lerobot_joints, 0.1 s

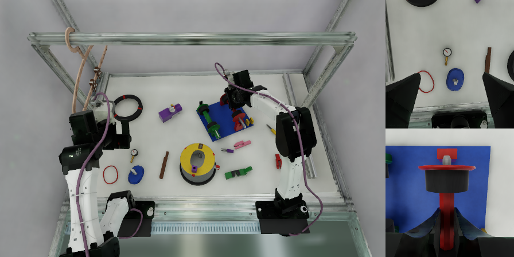R joints 18 115 87 -24 -3 -3, 474 -144 95, 57 24 -79, 38 -93 -1, 18. L joints 10 46 65 -61 11 9, 218 312 270, 74 -6 -67, -8 -100 0, 89. Camera -167 16 969, 51 3 -86, -1 -100 -4
{"right_j1.pos": 18.2, "right_j2.pos": 114.8, "right_j3.pos": 86.8, "right_j4.pos": -23.9, "right_j5.pos": -2.5, "right_j6.pos": -3.2, "right_grip.pos": 20, "left_j1.pos": 9.6, "left_j2.pos": 46.4, "left_j3.pos": 65.3, "left_j4.pos": -60.5, "left_j5.pos": 11.0, "left_j6.pos": 8.5, "left_grip.pos": 98}

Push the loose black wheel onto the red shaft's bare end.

{"right_j1.pos": 18.1, "right_j2.pos": 115.7, "right_j3.pos": 83.8, "right_j4.pos": -20.2, "right_j5.pos": -2.6, "right_j6.pos": -3.2, "right_grip.pos": 4, "left_j1.pos": 9.6, "left_j2.pos": 46.4, "left_j3.pos": 65.3, "left_j4.pos": -60.5, "left_j5.pos": 11.0, "left_j6.pos": 8.5, "left_grip.pos": 99}
